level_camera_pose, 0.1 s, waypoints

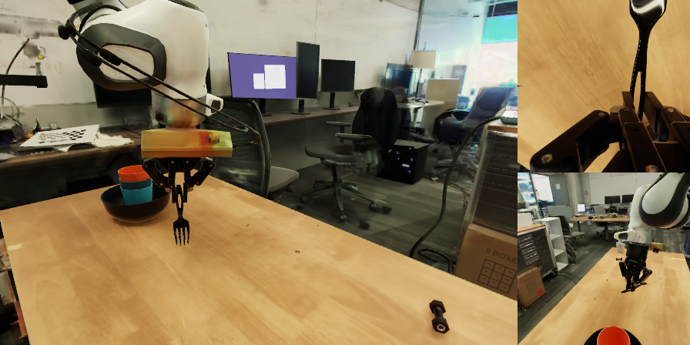R -159 230 558, -13 96 24, -96 -6 -29, 14. Camera 351, 0 31 95, 100 -1 0
R460557390487596524404494471014

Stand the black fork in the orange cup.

R447539398467581549412493452000
